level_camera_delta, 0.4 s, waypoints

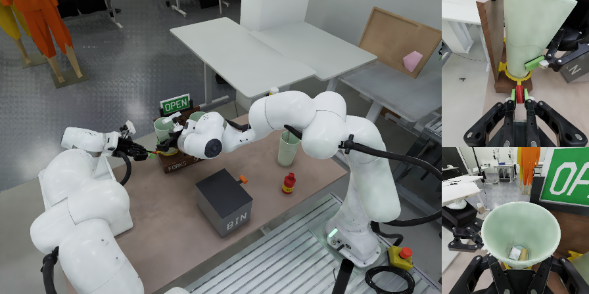R -232 832 856, -62 49 62, 71 -1 71, 78. L -300 887 811, 80 55 24, 44 -26 -86, 18. Camera 982, 1 72 70, 100 -1 0

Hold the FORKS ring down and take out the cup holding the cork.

R499479499500500500460 L500500500500500500482
